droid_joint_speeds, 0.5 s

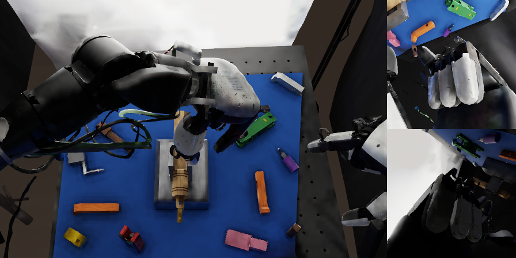R joints -73 -47 65 -3 72 -25, 389 -211 80, -21 88 -43, -90 -34 -25, 97, tips 41 137 67, 44 10 77, 27 75 4, 40 74 -11, 54 71 -26. L joints -1 -82 75 -17 42 82, 417 -7 138, -64 -15 -76, 45 -87 -21, 32, tips 29 -104 72, 28 -49 75, 13 -73 13, 26 -76 -3, 41 -77 -15. Camera 174 17 684, 46 -1 -89, -2 -100 0

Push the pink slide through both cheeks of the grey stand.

[0.00, 0.00, 0.00, 0.00, 0.00, 0.00, 0.00, 0.000, 0.000, 0.000, 0.000, 0.000, 0.000, 0.000, 0.000, 0.000, 0.000, 0.000, 0.000, 0.000, 0.000, 0.000, 0.21, -0.03, -0.62, 1.74, -0.02, -1.93, 0.59, 0.000, 0.000, 0.000, 0.000, 0.000, 0.000, 0.000, 0.000, 0.000, 0.000, 0.000, 0.000, 0.000, 0.000, 0.000]
